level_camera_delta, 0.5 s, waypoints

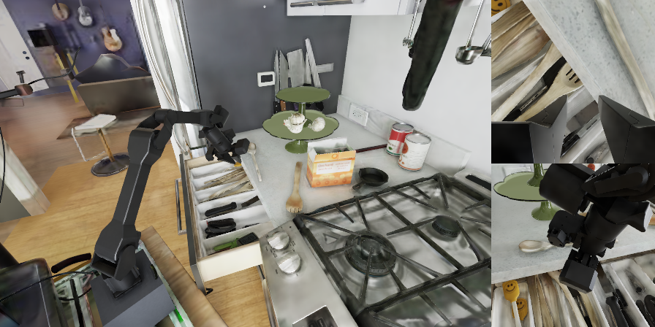R -84 514 812, 42 89 19, 87 -34 -36, 26. Camera 544, -5 54 84, 100 9 0

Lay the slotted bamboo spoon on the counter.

R466580493519566512501
